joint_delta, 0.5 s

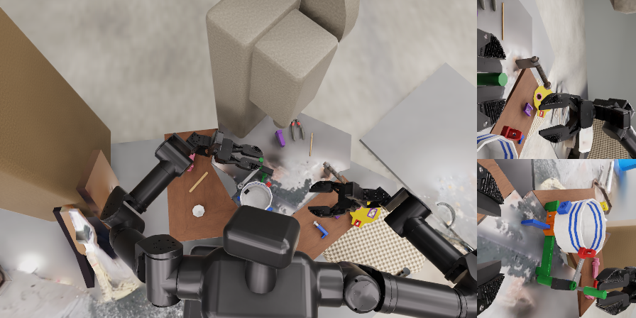R joints 70 -83 -40 -122 -40 -6 45, 281 -201 131, 6 82 -57, 100 -7 0, 54. L joints -35 43 -46 -96 37 8 -61, 407 -6 173, -10 -96 -26, -99 11 0, 16. Camera 20 58 1302, 32 1 -95, 6 -100 1

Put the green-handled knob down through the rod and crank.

R500500500500500500500501 L502499497503496497501484
